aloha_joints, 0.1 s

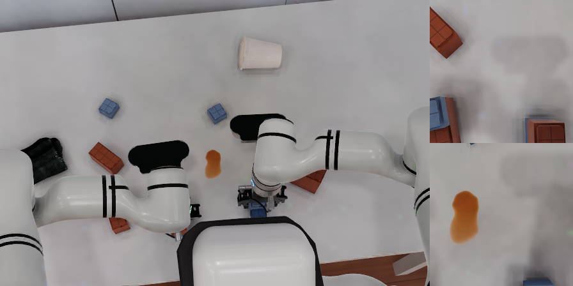R joints 57 103 -145 -83 -121 -78 259, 271 -87 43, 0 0 -100, -5 -100 0, 47. L joints -61 -102 152 98 129 79 -274, 257 79 65, 14 1 -99, 1 -100 0, 48. Camera -11 40 1162, 35 -5 -94, -13 -99 0
[-1.057, -1.772, 2.645, 1.705, 2.259, 1.376, -4.786, 0.79, 1.003, 1.806, -2.526, -1.442, -2.111, -1.370, 4.520, 0.78]

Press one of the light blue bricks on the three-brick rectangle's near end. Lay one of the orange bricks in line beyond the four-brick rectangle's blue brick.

[-1.051, -1.780, 2.654, 1.684, 2.266, 1.360, -4.773, 0.78, 1.005, 1.816, -2.526, -1.409, -2.109, -1.354, 4.498, 0.77]
